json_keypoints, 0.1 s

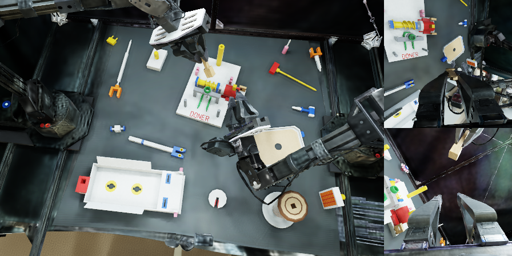R 36 -67 195, 92 36 16, -1 -39 92, 27. L 93 26 272, -2 -63 -78, -11 -77 62, 7. Camera -305 21 802, 38 2 -93, 9 -100 1
{"right": {"points": [-74.4, -110.3, 174.8, 36.2, -58.1, 173.1, 35.6, -76.5, 216.0]}, "left": {"points": [95.3, 100.9, 365.7, 91.0, 15.1, 280.7, 94.1, 36.4, 263.6]}}

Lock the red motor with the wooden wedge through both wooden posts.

{"right": {"points": [-71.8, -131.2, 149.9, 40.7, -83.6, 156.5, 33.2, -96.3, 202.0]}, "left": {"points": [106.4, 86.6, 360.2, 97.4, 6.4, 270.9, 95.9, 22.3, 258.9]}}
